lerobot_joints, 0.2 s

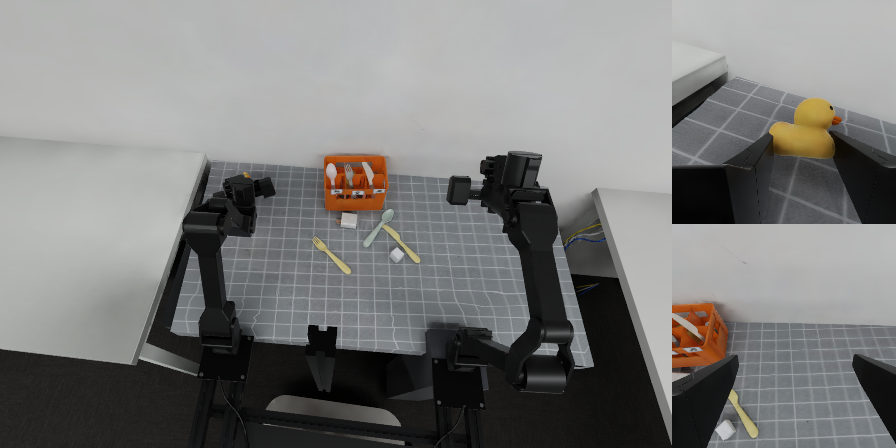R joints 1 70 75 -45 0 0, 351 -296 332, 76 0 -65, 2 -100 1, 86. L joints 1 124 48 51 -17 -14, 497 356 51, 86 30 -40, 37 -93 10, 38. Camera -154 29 1009, 48 1 -88, 7 -100 2
{"right_j1.pos": 0.9, "right_j2.pos": 69.9, "right_j3.pos": 74.7, "right_j4.pos": -45.3, "right_j5.pos": 0.3, "right_j6.pos": -0.3, "right_grip.pos": 100, "left_j1.pos": 0.5, "left_j2.pos": 123.8, "left_j3.pos": 48.3, "left_j4.pos": 50.7, "left_j5.pos": -17.0, "left_j6.pos": -13.9, "left_grip.pos": 44}

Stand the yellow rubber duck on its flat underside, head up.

{"right_j1.pos": 0.9, "right_j2.pos": 69.9, "right_j3.pos": 74.7, "right_j4.pos": -45.3, "right_j5.pos": 0.3, "right_j6.pos": -0.3, "right_grip.pos": 100, "left_j1.pos": -0.8, "left_j2.pos": 129.1, "left_j3.pos": 45.4, "left_j4.pos": 66.4, "left_j5.pos": -19.8, "left_j6.pos": -7.2, "left_grip.pos": 39}
